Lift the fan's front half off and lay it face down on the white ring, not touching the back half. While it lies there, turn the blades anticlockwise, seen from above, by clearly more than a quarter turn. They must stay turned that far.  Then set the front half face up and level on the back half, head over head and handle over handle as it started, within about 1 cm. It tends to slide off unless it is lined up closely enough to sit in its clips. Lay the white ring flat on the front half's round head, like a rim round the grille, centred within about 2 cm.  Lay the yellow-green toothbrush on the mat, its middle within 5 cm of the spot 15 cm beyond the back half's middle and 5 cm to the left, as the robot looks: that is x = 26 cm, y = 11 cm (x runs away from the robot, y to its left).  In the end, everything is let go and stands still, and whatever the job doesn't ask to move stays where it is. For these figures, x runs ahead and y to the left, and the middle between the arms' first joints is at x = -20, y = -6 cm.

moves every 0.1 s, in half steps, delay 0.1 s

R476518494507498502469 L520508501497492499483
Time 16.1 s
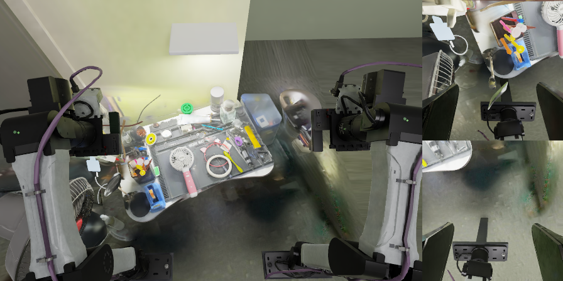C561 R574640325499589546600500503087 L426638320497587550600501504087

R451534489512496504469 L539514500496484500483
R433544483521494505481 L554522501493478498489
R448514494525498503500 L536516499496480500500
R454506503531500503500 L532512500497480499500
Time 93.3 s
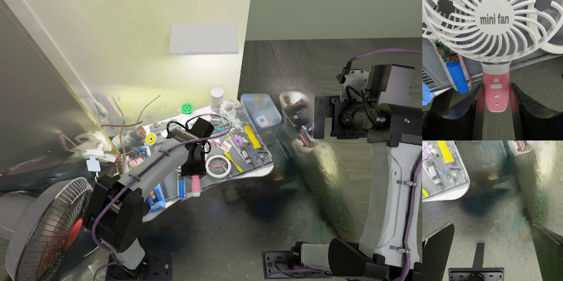C561 R576636334501580560600497503087 L482699323500599517600499504027

R489536427464500505500 L496502495
R489530433468500506500 L499502496
R490526442472500506500
R491522450476500505500
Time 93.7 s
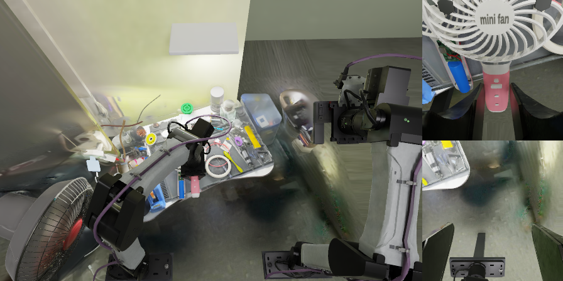C561 R575638330500584554600498503087 L481699322500599516600500505027

R492518458480500503500
R493514466484500504500
R495510476488502502500
R497506486493500503500
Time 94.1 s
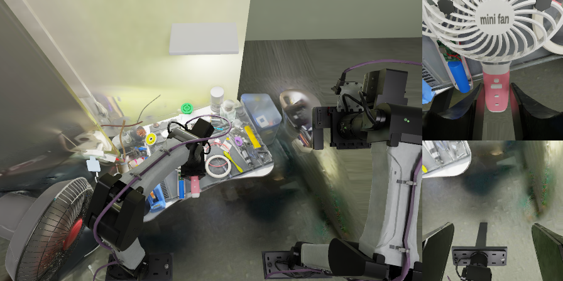C561 R574639325499588548600500503087 L481699322500599516600500505027

R497502493
hold
hold
hold
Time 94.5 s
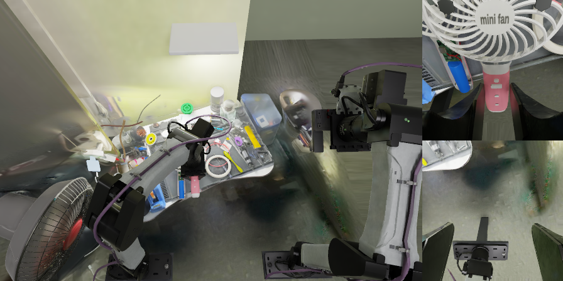C561 R574640324498589546600500503087 L481699322500599516600500505027

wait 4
L481502501
L462506502
L449506502
L446498510504500499490
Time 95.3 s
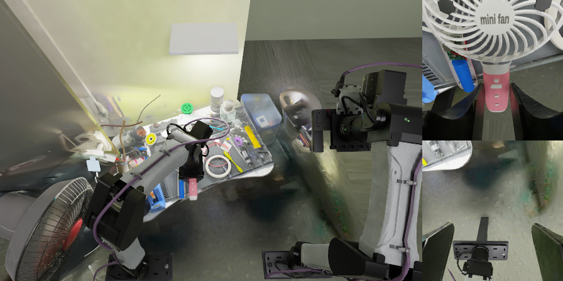C561 R574640324498589546600500503087 L477702320496599511600503506027

L469486519509502495490
L478478521512502493490
L483476522514502492490
L482478520514502492490
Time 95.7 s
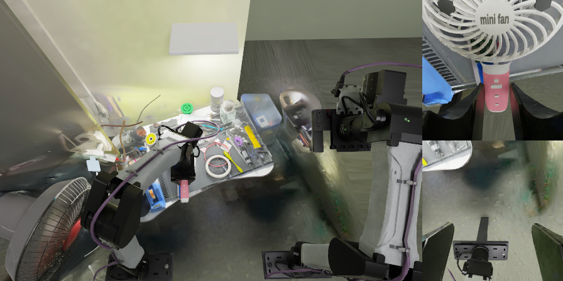C561 R574640324498589546600500503087 L471704319495599509600505507027

L485478523514500492490
L490480523514500492490
L495484526514500492490
L499488526514500492490
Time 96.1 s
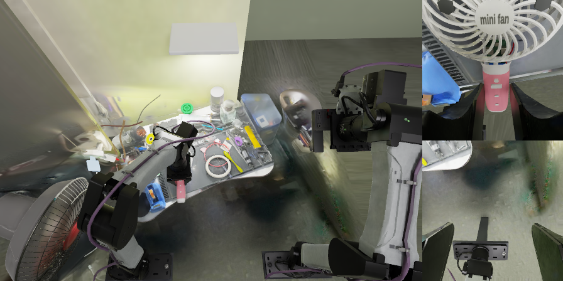C561 R574640324498589546600500503087 L468704319495599508600505507028

L501490525514500492490
L503492525514500492490
L502492523512500493490
L502490523512500493490
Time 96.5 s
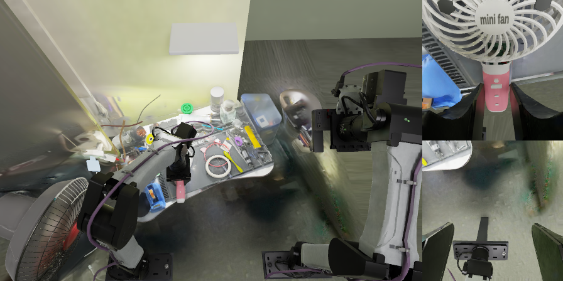C561 R574640324498589546600500503087 L468705319495599509600505508028

L503488525512502493490
L502488523512502493490
L502488523510500494490
L502488521510500494490
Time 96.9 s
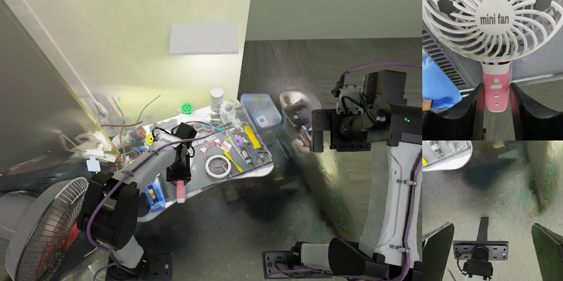C561 R574640324498589546600500503087 L468705320495599510600504507028

L503486518510500494490
L504486516509502496490
L504488511507502497490
L504494505
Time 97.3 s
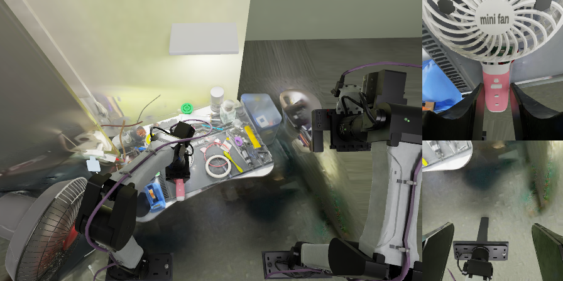C561 R574640324498589546600500503087 L468704322496599513600503507028

L503498501
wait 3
L503496503
L505496507
L505496509
L506498510
L506500510
L506504510
L506506510
L506508510
L505510509
L505512509
L505514509
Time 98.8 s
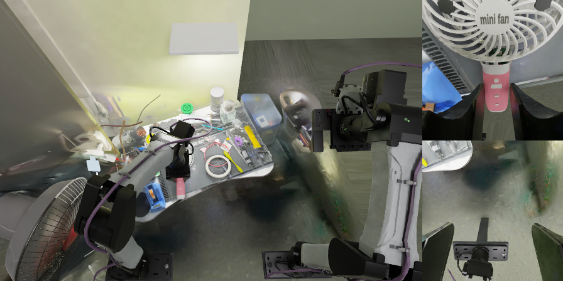C561 R574640324498589546600500503087 L468704322497599515600502507028

L505514509
L503518507
L502520506
L502524506
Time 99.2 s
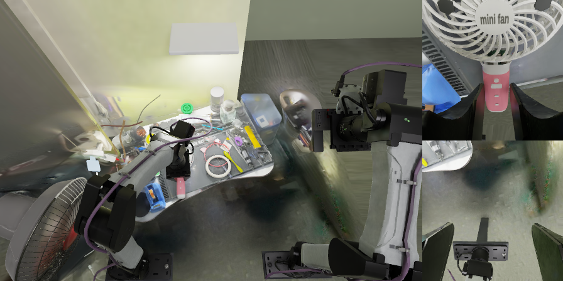C561 R574640324498589546600500503087 L468704323497599516600501507028

L502528506
L501532502
L499536498494500502490
L499534496493500503490
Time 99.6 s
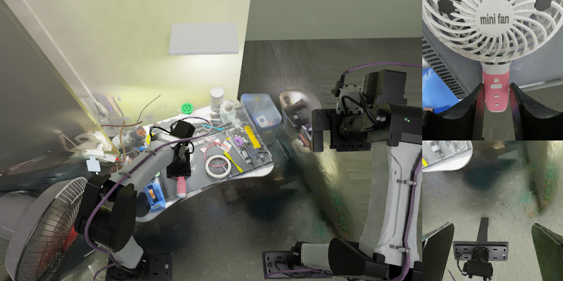C561 R574640324498589546600500503087 L469704324498598518600501507028

L497532493493500503490
L497530493493500503490
L497530493491500504490
L496528491491500504490
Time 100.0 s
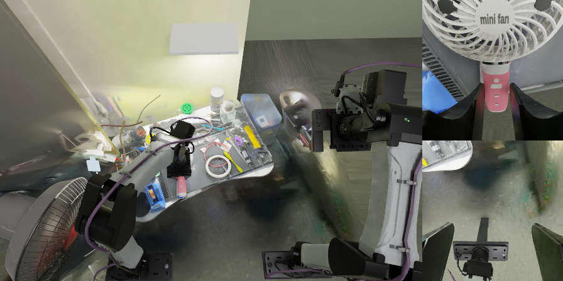C561 R574640324498589546600500503087 L469705325498598518600500507028

L496528491491500504490
L496528491491500504490
L496528491491500504490
L496528491491500504490
L496528491491500504490
L496528491491500504490
L496528491491500504490
L496528491491500504490
L494516485489500504490
L495506481487500505490
L495494482489500504490
L497480486493500503490
L498480488493500503490
L499482492
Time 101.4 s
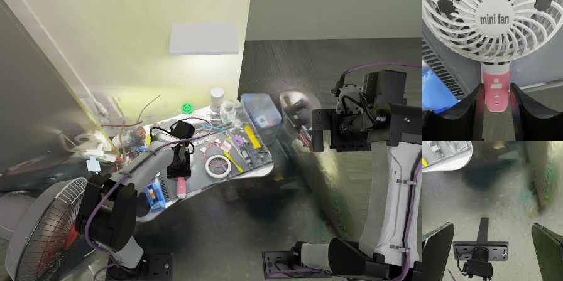C561 R574640324498589546600500503087 L468705323498599516600501507028

L500482496
L501484497
L501484497
L502484499
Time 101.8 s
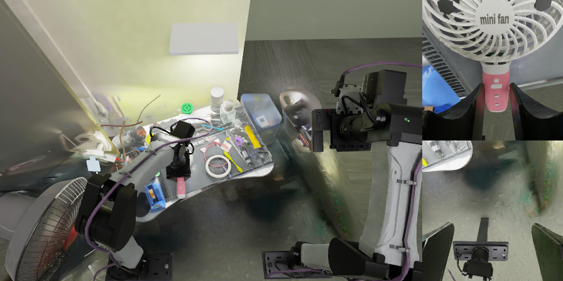C561 R574640324498589546600500503087 L468704323497599515600502507028

L502488499
L500494496
L499498496
hold
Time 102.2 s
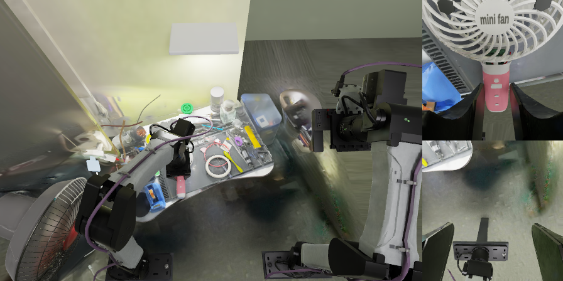C561 R574640324498589546600500503087 L468703323497599514600502507028

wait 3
L503504501
L502508499
L502510499
L500512500
L500512500
L500514500
L500514500
L500514500
L500514500
L500514500
L499514498
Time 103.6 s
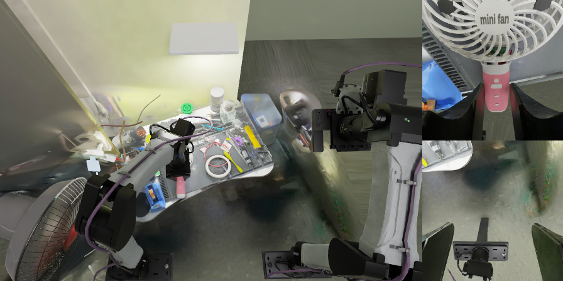C561 R574640324498589546600500503087 L468703323497599514600502507028

L499512498
L499508498
hold
hold
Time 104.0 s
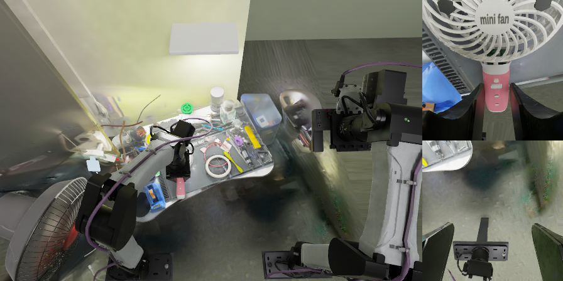C561 R574640324498589546600500503087 L468704322497599514600502507028

hold
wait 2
L500498500500506500490
L498498501501512502490
L499498503501510502490
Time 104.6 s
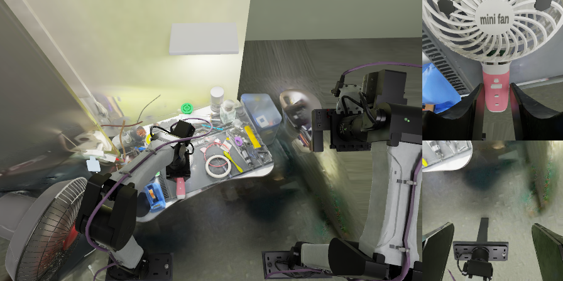C561 R574640324498589546600500503087 L468704323497599514600502507028

L499498503501508502490
L501498502500506500490
hold
hold
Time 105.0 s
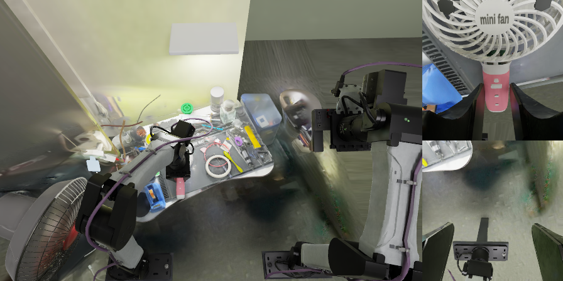C561 R574640324498589546600500503087 L468704323497599514600503505028

hold
hold
hold
hold
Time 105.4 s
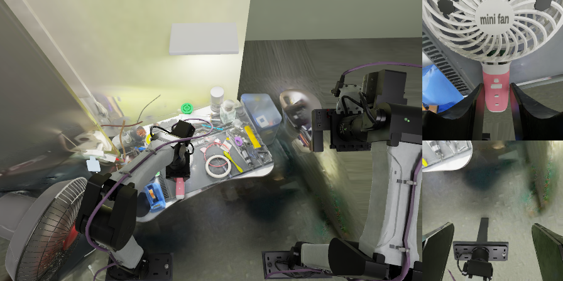C561 R574640324498589546600500503087 L468704323497599514600503503028

hold
L501498504
L503498503
L503496503
L503496503
L501496504
L502498506
L502500506
L502504506
L501506504
L501506504
L501506504
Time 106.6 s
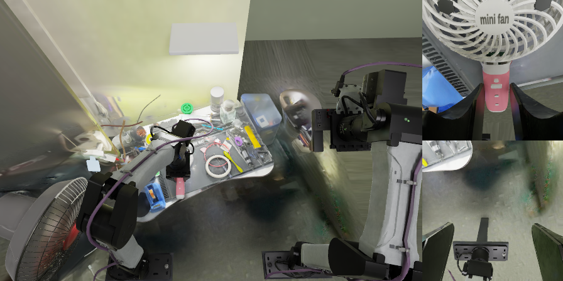C561 R574640324498589546600500503087 L468705323497599514600503503028

L501506504
L501508502
L499510503
L499512503
